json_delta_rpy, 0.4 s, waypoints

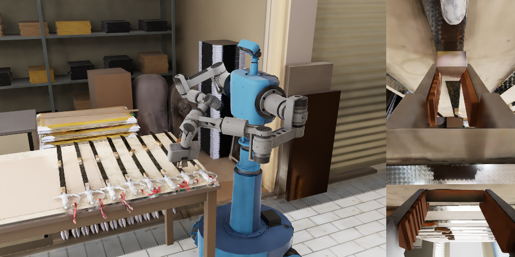R 371 -120 33, 59 0 -81, 2 100 2, 40. L 453 150 36, -2 -52 -85, 100 -6 1, 15. Camera 950 1673 806, -32 -88 -34, -94 35 0

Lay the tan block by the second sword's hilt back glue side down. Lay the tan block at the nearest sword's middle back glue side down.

{"right": {"position": {"x": -2.1, "y": 2.3, "z": -2.3}, "rotation": {"roll": -0.5, "pitch": -2.3, "yaw": 1.3}, "grip": 0.51}, "left": {"position": {"x": 2.0, "y": 1.0, "z": -3.8}, "rotation": {"roll": -3.7, "pitch": 0.1, "yaw": 3.1}, "grip": 0.16}}
